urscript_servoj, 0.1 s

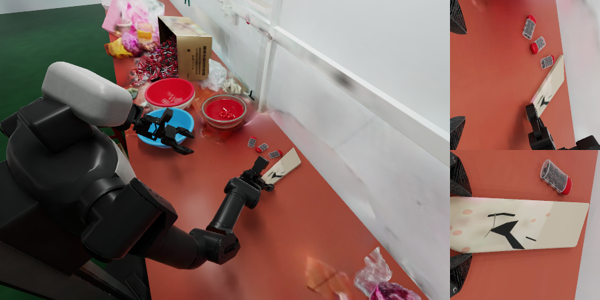R joints -24 -15 22 -73 -39 33 -27, 624 -227 14, 74 -10 -67, -13 -99 0, 67. L joints -15 58 -33 -124 54 37 2, 464 108 176, 59 -58 -56, -71 -71 0, 91. Camera -18 -500 966, 51 44 -73, 65 -76 0
servoj([-0.4144, -0.2556, 0.3824, -1.2759, -0.6786, 0.5808, -0.4744]) # right
rq_move(70) # right
servoj([-0.2608, 1.0043, -0.5771, -2.1645, 0.9444, 0.6493, 0.0384]) # left
rq_move(4) # left

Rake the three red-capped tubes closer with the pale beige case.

servoj([-0.4740, -0.3328, 0.4382, -1.2219, -0.6635, 0.5919, -0.2977]) # right
rq_move(112) # right
rq_move(1) # left
